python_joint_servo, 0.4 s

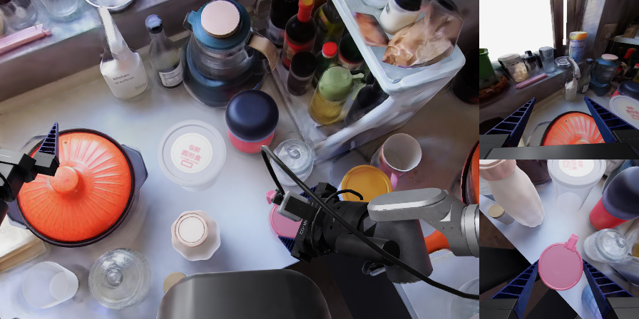R joints 71 -135 -49 -144 -36 22 -43, 267 -131 115, 26 51 -82, 90 -45 0, 83. L joints 10 42 28 -134 58 49 93, 438 327 279, 93 -24 -29, -25 -97 0, 103. Camera 132 -24 1060, 27 -2 -96, -6 -100 0
right.servo_j([1.235, -2.358, -0.857, -2.510, -0.621, 0.376, -0.745])
right.gripper.move(0.083)
left.servo_j([0.171, 0.726, 0.496, -2.345, 1.020, 0.861, 1.623])
left.gripper.move(0.103)

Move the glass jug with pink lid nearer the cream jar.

right.servo_j([1.350, -2.344, -0.867, -2.481, -0.514, 0.349, -0.751])
right.gripper.move(0.064)
